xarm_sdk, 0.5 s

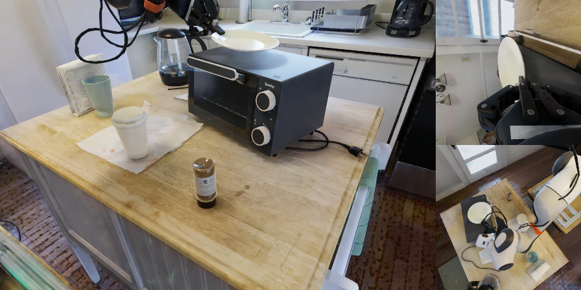R 663 -150 269, -6 -86 -51, 3 51 -86, 5. Camera 14 -558 405, 70 46 -54, 53 -85 -4
arm.set_servo_cartesian([663.1, -150.4, 269.1, -121.0, -0.3, 176.2])
arm.set_gripper_position(52)

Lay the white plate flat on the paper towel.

arm.set_servo_cartesian([670.2, -5.8, 334.4, -120.7, 0.0, 199.6])
arm.set_gripper_position(2)
